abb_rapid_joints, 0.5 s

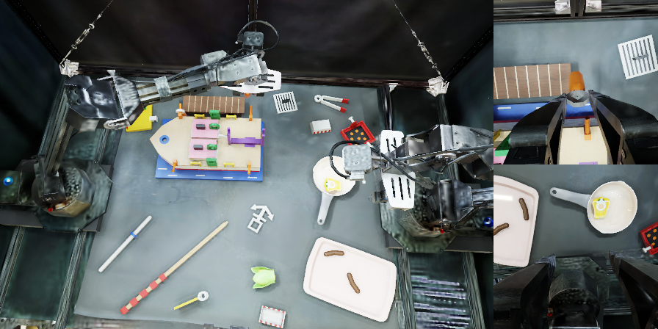R joints -5 -39 35 1 83 -4, 13 -276 233, 1 17 -99, 100 1 1, 57. L joints 25 37 -32 22 77 -71, 298 5 125, 38 4 -93, 3 -100 -3, 22. Camera -208 -18 899, 35 2 -94, 6 -100 0
T_ROB_R: MoveAbsJ [-5.2,-38.6,34.5,0.8,83.2,-4.3], vmax, fine, tool0;
T_ROB_R: g_MoveTo 57.1;
T_ROB_L: MoveAbsJ [25.1,36.8,-31.9,21.6,77.2,-70.8], vmax, fine, tool0;
T_ROB_L: g_MoveTo 22.1;

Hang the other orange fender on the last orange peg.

T_ROB_R: g_MoveTo 57.9;
T_ROB_L: MoveAbsJ [24.3,37.4,-31.5,22.3,75.3,-72.4], vmax, fine, tool0;
T_ROB_L: g_MoveTo 10.1;
